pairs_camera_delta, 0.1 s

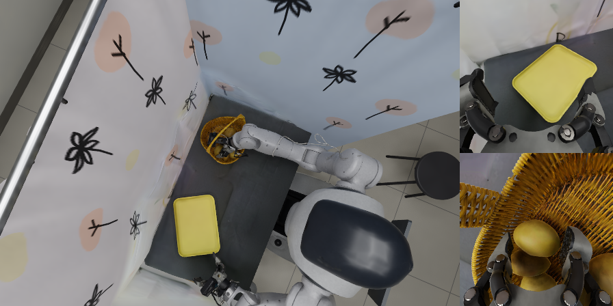R -57 -14 1341, -60 26 76, 16 -89 43, 73. L -119 490 1115, -75 -56 35, 62 -78 10, 121. Camera 1371, 0 -11 -99

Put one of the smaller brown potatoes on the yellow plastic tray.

R: position x=+0 y=+0 z=+1 rotation rx=+0.0 ry=-0.5 rz=+0.1 grip=-7
